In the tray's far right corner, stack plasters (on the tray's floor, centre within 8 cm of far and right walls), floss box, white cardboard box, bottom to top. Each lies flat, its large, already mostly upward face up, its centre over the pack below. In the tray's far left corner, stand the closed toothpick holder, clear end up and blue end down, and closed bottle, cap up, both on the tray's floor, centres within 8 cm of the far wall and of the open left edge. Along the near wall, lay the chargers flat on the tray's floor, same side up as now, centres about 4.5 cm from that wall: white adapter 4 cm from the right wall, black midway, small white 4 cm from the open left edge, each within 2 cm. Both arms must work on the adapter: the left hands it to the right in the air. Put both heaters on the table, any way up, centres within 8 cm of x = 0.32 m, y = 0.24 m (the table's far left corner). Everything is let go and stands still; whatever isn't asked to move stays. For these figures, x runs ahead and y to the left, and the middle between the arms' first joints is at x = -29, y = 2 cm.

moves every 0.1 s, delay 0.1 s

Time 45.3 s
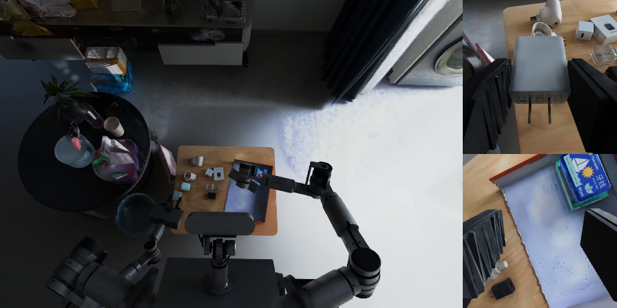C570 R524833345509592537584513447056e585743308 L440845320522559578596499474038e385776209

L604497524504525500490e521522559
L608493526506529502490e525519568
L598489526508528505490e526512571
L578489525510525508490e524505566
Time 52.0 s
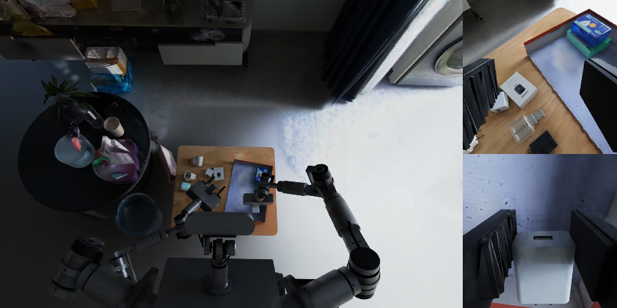C570 R541868317499600502600501502038e594745308 L491829335548560564574511434061e395784248

R506504496e501501500
hold
hold
hold
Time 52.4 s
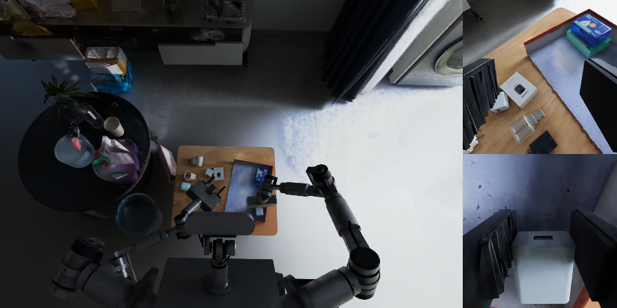C570 R544870315500600501600500507038e596745308 L491829335548560564574511434061e394784248

hold
L473522515495492501500e496500502
L412565542485476502500e487500507
L362590552478463501500e480499511
L411553529487476501500e487499507
L447528513493486500500e493499504
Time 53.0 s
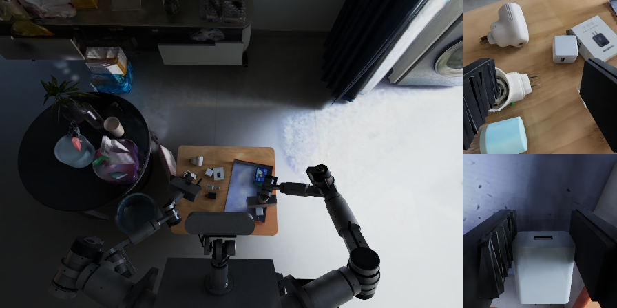C570 R544870315500600501600500507038e596745308 L455854350525574562592502461061e390784250

L473515506496492499500e497500502
L487505504499497500500
hold
hold
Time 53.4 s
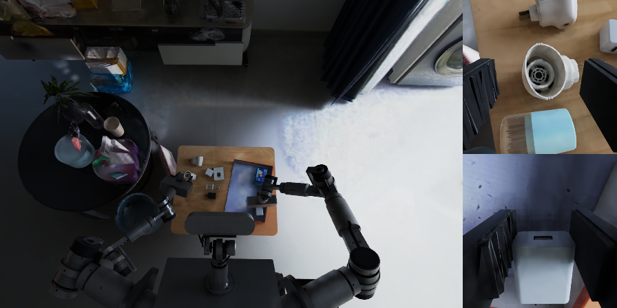C570 R544870315500600501600500507038e596745308 L445860352519577561595500470061e388784252

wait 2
L503503503
L506506505501499500500
R498504499 L504508504
R496507498502500501490 L502509501
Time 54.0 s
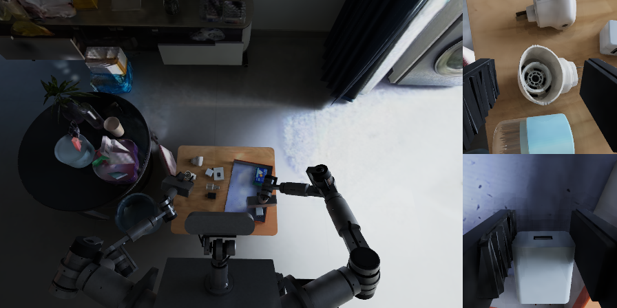C570 R544870315500600501600500507038e595745308 L447861353519576562596500470061e390784252

R498509498 L500509500
R500511499 L500509500
R500510500 L500509500
R500507499 L500509500
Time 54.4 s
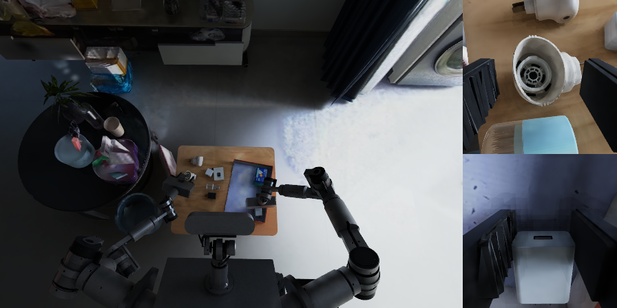C570 R544874314499600503600500507038e594748307 L447865354519576562596500471061e392784253

R500503499500500500514 L500505500500500500460
R500501500500500500513 L500502500500500500460
R500500500500500500508 L500500500500500500461
L500500500500500500461
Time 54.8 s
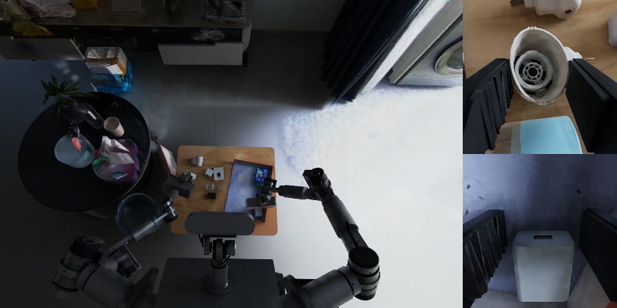C570 R544875314499600503600500507053e594749306 L447867354519576562596500470039e393784253

L499500500500500500461
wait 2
R500492500 L500490499
R500483501 L500479498
R500475502 L500469499
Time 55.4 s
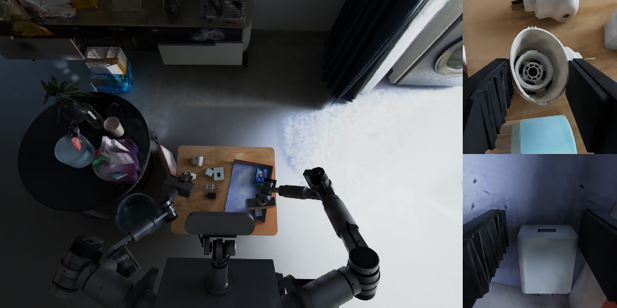C570 R543873314499600502600501507052e594747307 L447864354519576562596500471039e392784253

R500471502 L500463500
R500483502 L501477501
R500495502 L500494500
hold
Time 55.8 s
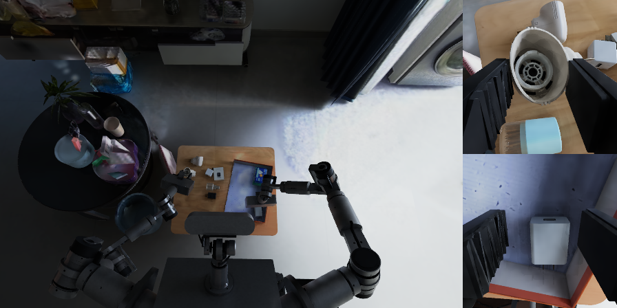C570 R542864314498600503600502507052e597742310 L447853354519576562596499471039e389784252

hold
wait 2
L496500507e502500503
L487501526501499502490e509500512
L477501546501498504490e518499523
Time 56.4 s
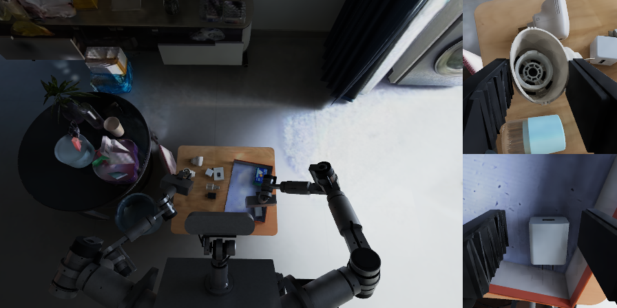C570 R542864314498600503600502507052e597742310 L445854356519576562596500470039e390784253

L474501556500497503490e525497532
L478502555499497501490e529494536
L488503547498499499490e529491536
L501503536497501496490e528489533
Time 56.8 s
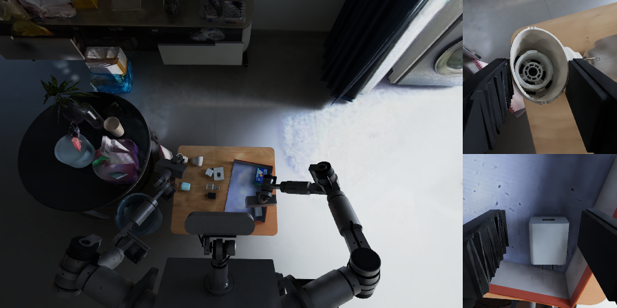C570 R542864314498600503600502507052e597742310 L435856377514578562596505472039e399782265

L509503525497501495490e523489526
L510501514498500496490e514492517
L505499506e505497507
hold
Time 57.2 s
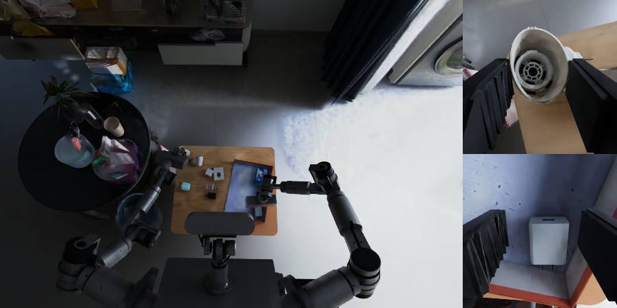C570 R542864314498600503600502507052e597742310 L438857386518579559596499471039e407779274

hold
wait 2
L502502502
L503504504
L502505505500501499490
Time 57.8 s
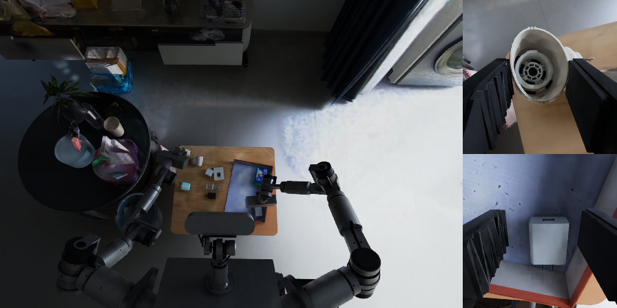C570 R542864314498600503600502507052e597742310 L438858386518579559596499471039e408778275

L502504505
L501506503
L500508501
L500509500
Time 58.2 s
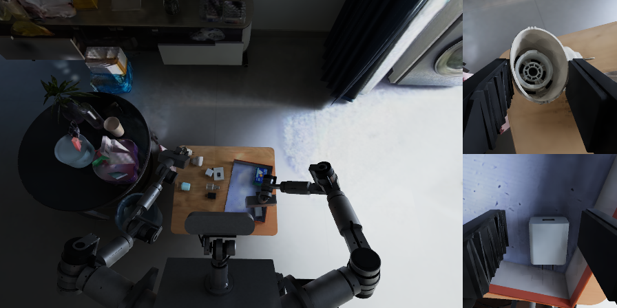C570 R542864314498600503600502507052e597742310 L440860388520579558595498470039e409777278

L500508500
L500508500
L500509500
L500508500
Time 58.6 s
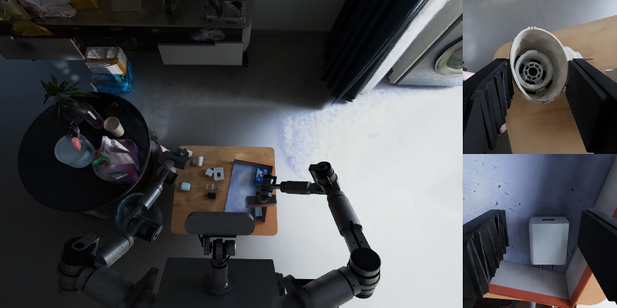C570 R542864314498600503600502507052e597742310 L440864387520579558595498470039e409776280

L500506501
L500503501500500500522
L500500500500500500522
L499500500500500500514
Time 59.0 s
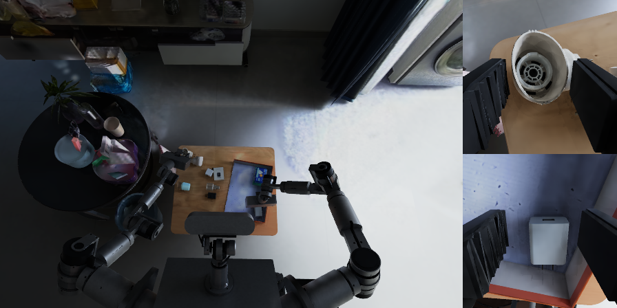C570 R542864314498600503600502507052e597742310 L440866388520579558595498470053e409775281

hold
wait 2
L500491499
L501483498
L508475496501505499500
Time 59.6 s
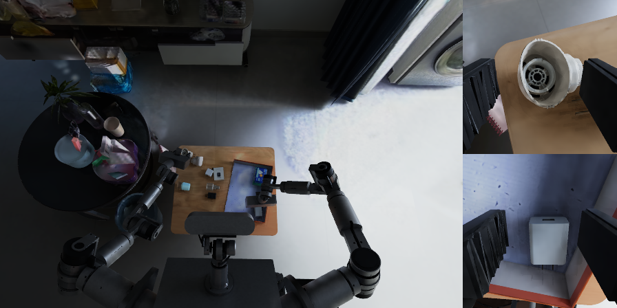C570 R542864314498600503600502507052e597742310 L439863388520579558595498470060e409776280

L514470493502511499500
L517475492503512498460
L517482491502511498460
L509492494501506500478
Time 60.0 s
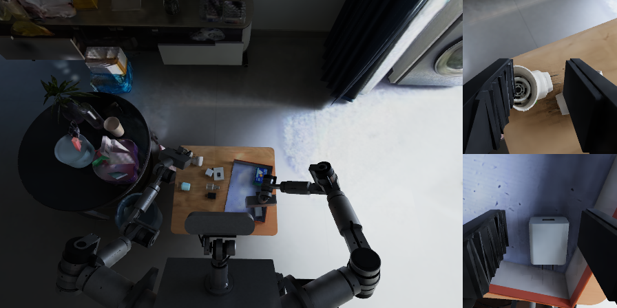C570 R542864314498600503600502507052e597742310 L446852385530576557590497456030e406779275

L502498499500501500490
hold
hold
hold
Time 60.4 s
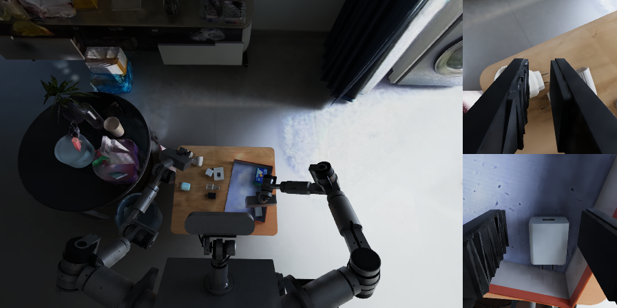C570 R542864314498600503600502507052e597742310 L447851384532576556588497453015e405779274

hold
L516505494501504500500e503500499
L555518479501512499500e512498500
L589532459502519499500e523495500
L597537445502522499500e528494499
L580531446502520500500e526493499
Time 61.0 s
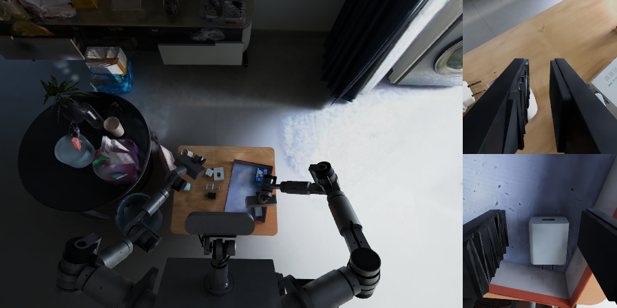C570 R542864314498600503600502507052e597742310 L472860372543574551578498437015e410778274

L547518465503513501500e518495499
L518507486502505500500e508498499
L503502497
hold
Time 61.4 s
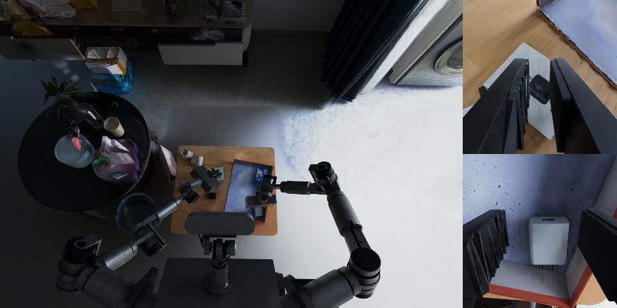C570 R542864314498600503600502507052e597742310 L490867359551573545567499426015e417776273

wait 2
L500502501
L500503501
L500503501500501501500
L500504501
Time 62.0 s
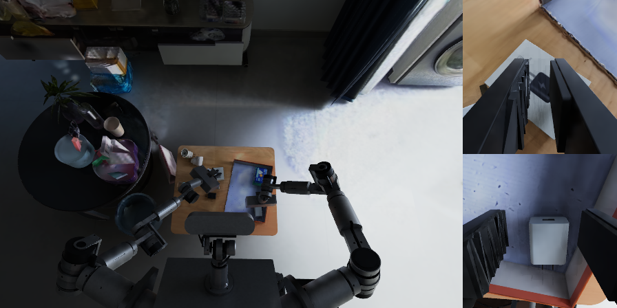C570 R542864314498600503600502507052e597742310 L489868360551573545567500426015e418776274

L501503501
L501503501
L500503500
L500503500
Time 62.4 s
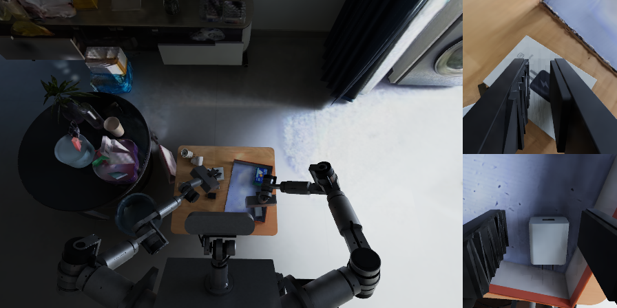C570 R542864314498600503600502507052e597742310 L489869360551573545567500425015e419775275

L500503500
L500500500
L500500500
hold
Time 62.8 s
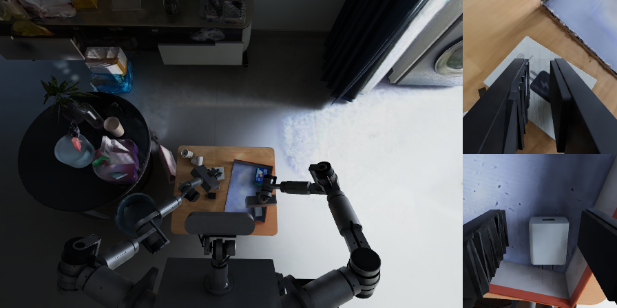C570 R542864314498600503600502507052e597742310 L490869361551573546567500425015e420774276

hold
hold
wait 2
L500500499
L500500498
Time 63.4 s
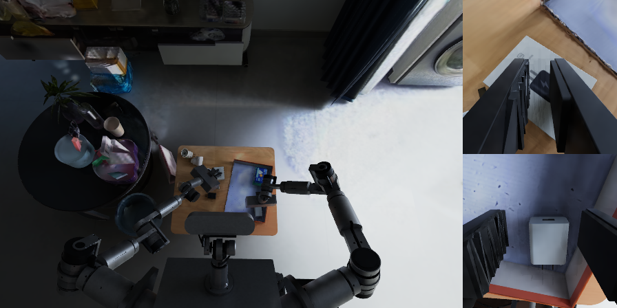C570 R542864314498600503600502507052e597742310 L490869361551573546567500425014e420774276

L501502499
L501502499
L501500498
L500500496
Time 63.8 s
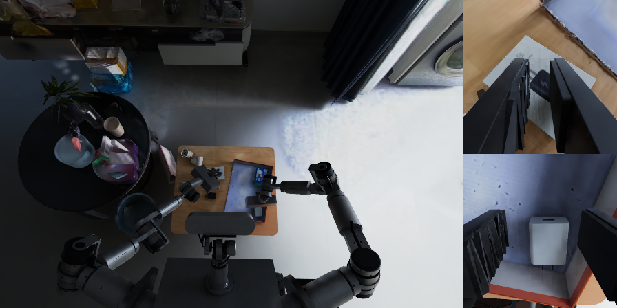C570 R542864314498600503600502507052e597742310 L490869361551573546567500425014e420774276

L499500496
L500502496
L501503496
L501502495
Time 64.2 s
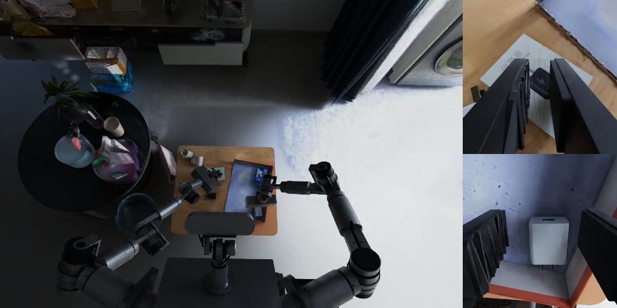C570 R542864314498600503600502507052e597742310 L491869360551572546566501425014e419775274

L500500493
L499500493
L499502494
L499501495
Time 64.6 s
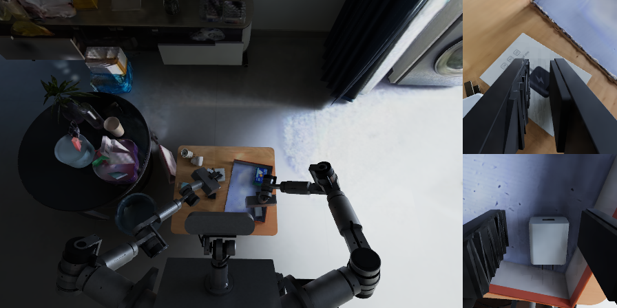C570 R542864314498600503600502507052e597742310 L491869357551572546566501425014e418776272

L499501496
L498502496
L499501496
L499501496
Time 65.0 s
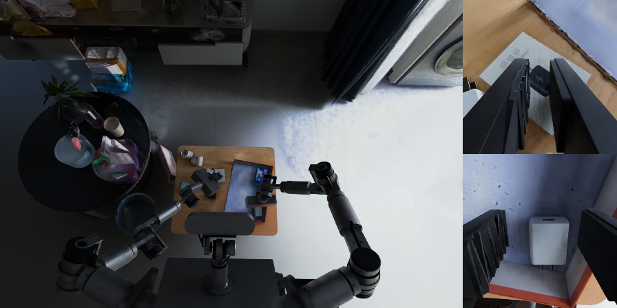C570 R542864314498600503600502507052e597742310 L491869356551572546566501425014e417777271

L499501495
L499501495e493502498
L498501495e492502499
L499502496
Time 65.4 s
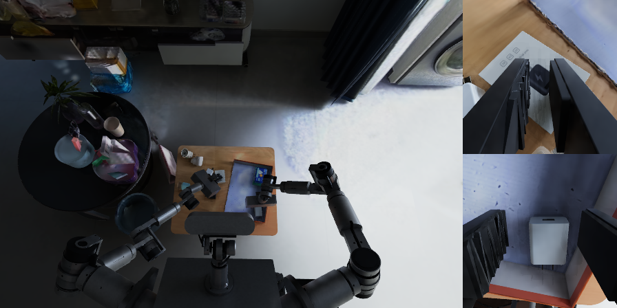C570 R542864314498600503600502507052e597742310 L491869354552572546567500425014e416778269

L500502496
L499501496
L499501497
L499501498
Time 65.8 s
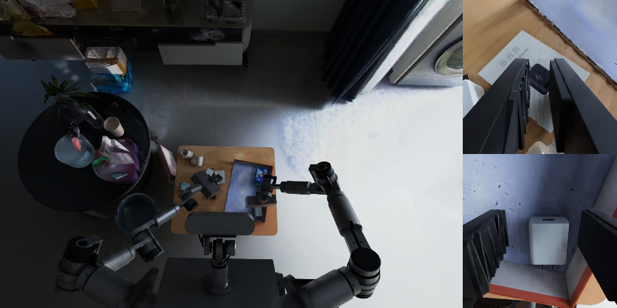C570 R542864314498600503600502507052e597742310 L491869353552572546566501425014e415778269

hold
hold
L500500500
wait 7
L500493499
L499486499
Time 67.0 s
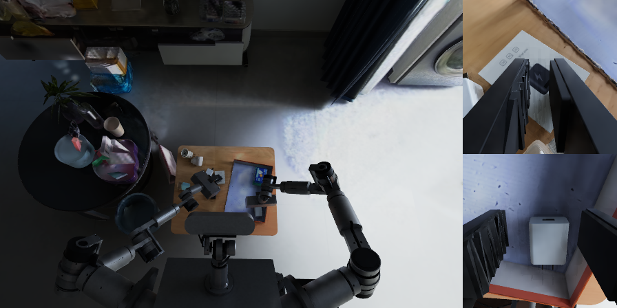C570 R542864314498600503600502507052e597742310 L490869353551573546566500425014e415779268

L491481503497494502530
L483477507495489504530
L483479508496490503508
L485484507496492503500
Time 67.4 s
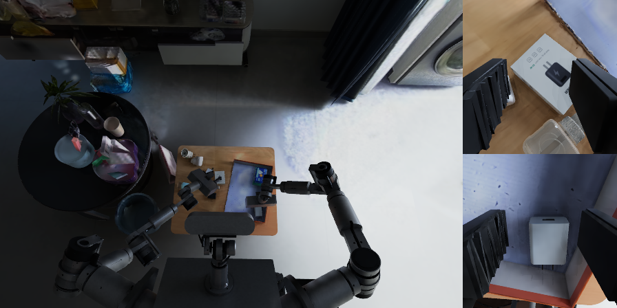C570 R542864314498600503600502507052e597742310 L485862354543577546573500432044e412780265

L492492504498495502500
L499496502
hold
hold
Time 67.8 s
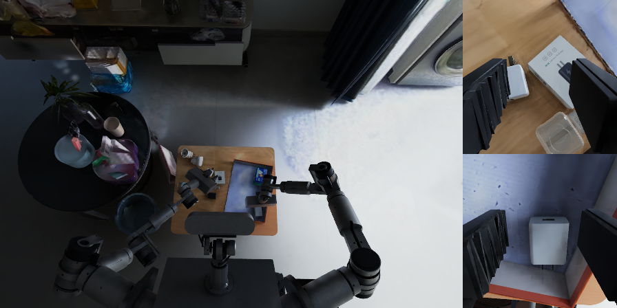C570 R542864314498600503600502507052e597742310 L482859356539580547577500436044e412780265

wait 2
L494505504498496501500e505498504
L482516511493486504500e516494510
L477522511491480506500e525490515
L486515507494485504500e521491512
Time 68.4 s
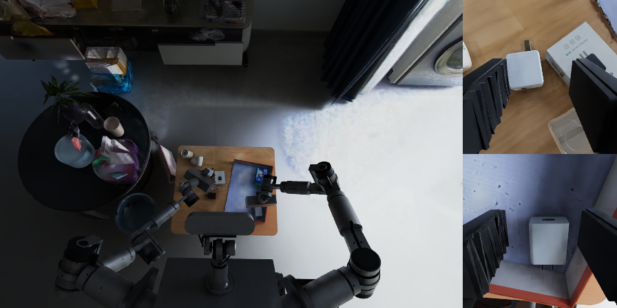C570 R542864314498600503600502507052e597742310 L476864358529584546585499448044e415779266

L495506502497494502500e510496505
hold
hold
hold
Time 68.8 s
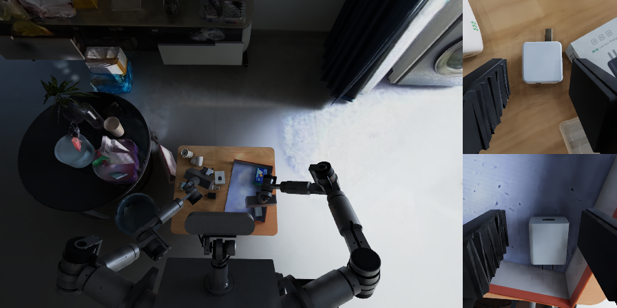C570 R542864314498600503600502507052e597742310 L474867359522587545590500456044e420777269

hold
L501501501
L502502502
L502502502
L502502502
L502502501
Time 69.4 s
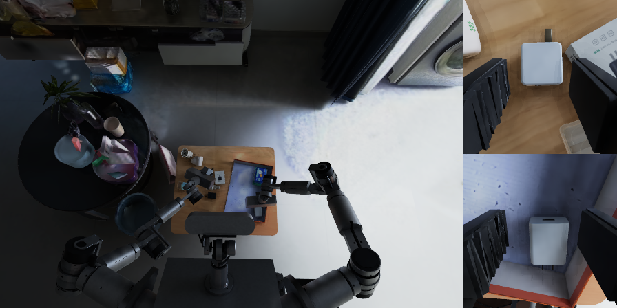C570 R542864314498600503600502507052e597742310 L474868359522587544590500456044e421777270

L502502502
L502502502
L502502501e497498506
Le496499505
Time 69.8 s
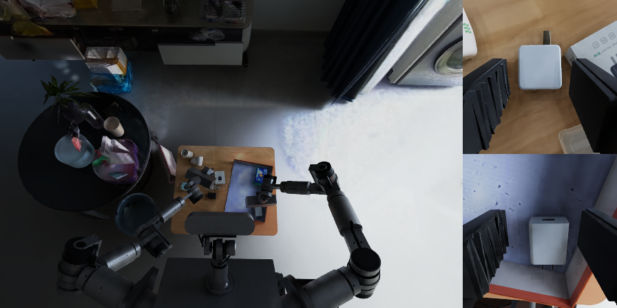C570 R542864314498600503600502507052e597742310 L476869360522587544590499456044e422776271

hold
hold
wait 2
L498500500
L497501501
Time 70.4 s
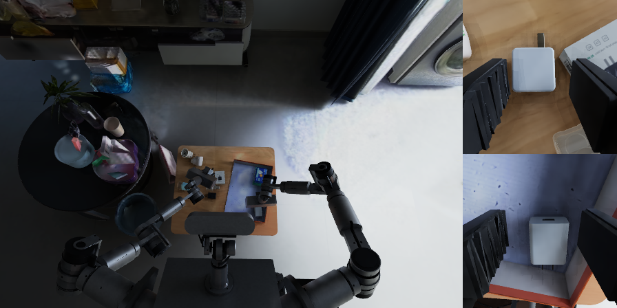C570 R542864314498600503600502507052e597742310 L476869360522587544590499456044e421775272

L496501501
L498502500
L500503500
L500504500
